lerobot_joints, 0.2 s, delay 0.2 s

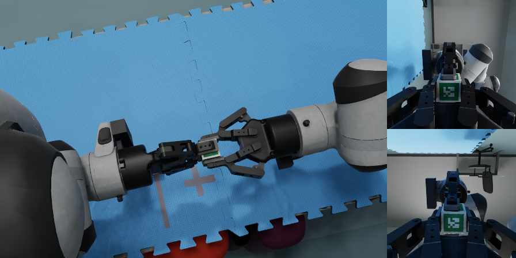R joints -82 77 61 -149 29 147 -7, 370 -16 210, 0 100 0, -100 0 0, 30. L joints -7 30 5 -143 -93 88 38, 373 -10 210, 2 -100 0, 0 0 100, 31. Camera 169 61 925, 33 -7 -94, -22 -98 0
{"right_j1.pos": -81.5, "right_j2.pos": 77.4, "right_j3.pos": 61.4, "right_j4.pos": -148.6, "right_j5.pos": 28.6, "right_j6.pos": 146.9, "right_j7.pos": -7.1, "right_grip.pos": 36, "left_j1.pos": -7.0, "left_j2.pos": 29.9, "left_j3.pos": 5.3, "left_j4.pos": -143.1, "left_j5.pos": -93.3, "left_j6.pos": 87.6, "left_j7.pos": 37.9, "left_grip.pos": 36}

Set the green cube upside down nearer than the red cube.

{"right_j1.pos": -81.8, "right_j2.pos": 77.1, "right_j3.pos": 61.4, "right_j4.pos": -148.8, "right_j5.pos": 28.6, "right_j6.pos": 146.6, "right_j7.pos": -7.1, "right_grip.pos": 71, "left_j1.pos": -7.2, "left_j2.pos": 29.5, "left_j3.pos": 5.5, "left_j4.pos": -143.3, "left_j5.pos": -93.3, "left_j6.pos": 87.6, "left_j7.pos": 37.7, "left_grip.pos": 0}
